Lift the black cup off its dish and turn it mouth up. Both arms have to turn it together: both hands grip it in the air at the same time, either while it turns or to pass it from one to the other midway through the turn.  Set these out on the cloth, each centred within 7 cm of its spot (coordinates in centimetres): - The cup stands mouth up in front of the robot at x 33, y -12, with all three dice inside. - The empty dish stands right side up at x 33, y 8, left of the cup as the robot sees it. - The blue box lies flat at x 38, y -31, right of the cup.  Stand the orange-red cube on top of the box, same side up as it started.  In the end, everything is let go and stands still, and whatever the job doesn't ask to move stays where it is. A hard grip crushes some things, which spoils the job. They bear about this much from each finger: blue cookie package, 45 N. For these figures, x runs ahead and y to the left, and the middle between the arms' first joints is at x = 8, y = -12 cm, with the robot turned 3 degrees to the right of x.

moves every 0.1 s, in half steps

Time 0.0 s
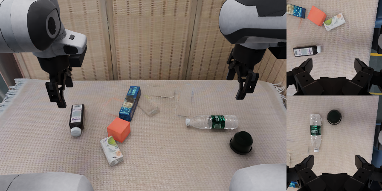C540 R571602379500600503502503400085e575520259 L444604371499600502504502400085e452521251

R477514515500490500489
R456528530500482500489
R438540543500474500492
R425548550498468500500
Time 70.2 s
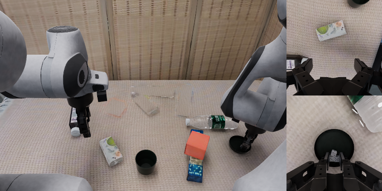C540 R603675379500600500559500580020e577518326 L454634368500600497520497402084e451516264

R500498502500500500479 L411446509
R500498502500500500481 L417432511
R500498502500500500481 L425424512504504500500
R500498502500500500481 L435414512
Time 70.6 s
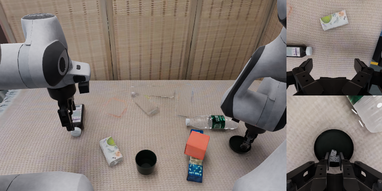C540 R603675379500600500559500580020e577518326 L443625369500600499521499402084e452518258

L441408511
L447404509
R498478498 L461430510
R496458498 L471458508
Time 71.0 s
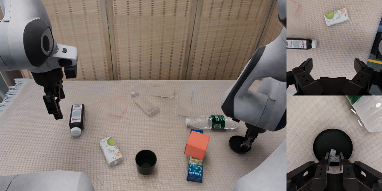C540 R604674380501600500558500581020e577517324 L438613369500600500521500402084e453520254

R492430496 L482484507
R482408495500504504490 L484496505
R478414491502506506490 L484500505
R477410489504506508490 L484498507
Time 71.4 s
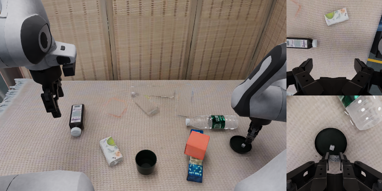C540 R605664381502600499558499582020e582514312 L437612369500600500520500402084e453520253

R479414487502506506490 L486498507
R485420483502504504490 L490498507
R487440483 L496500506
R489448483 L500502504
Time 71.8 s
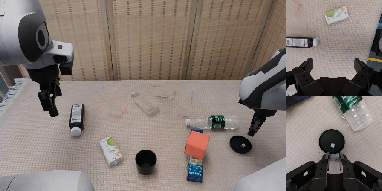C540 R604654381501600500558499581020e585513298 L435612370500600500519500402084e453519254

R489458483
R489462483
R491466483
R493468486
